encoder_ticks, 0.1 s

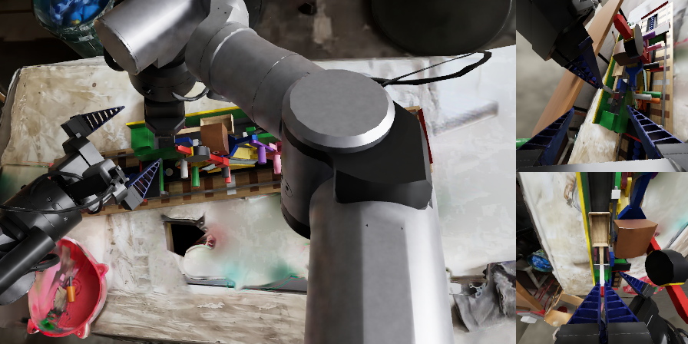R joints -78 -16 64 -52 -82 67 40, 420 76 158, -2 27 -96, -99 -13 -1, 8. L joints -6 48 -42 -106 -29 12 70, 401 122 145, 74 -53 -41, -65 -40 -64, 102. Camera 142 -205 855, 26 17 -95, 3 -99 -17
1163,1866,2777,1456,1114,2809,2503,8,1981,2594,1575,844,1716,2181,2849,102

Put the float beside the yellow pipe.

1168,1874,2779,1472,1116,2801,2494,0,1981,2594,1575,844,1716,2181,2849,103
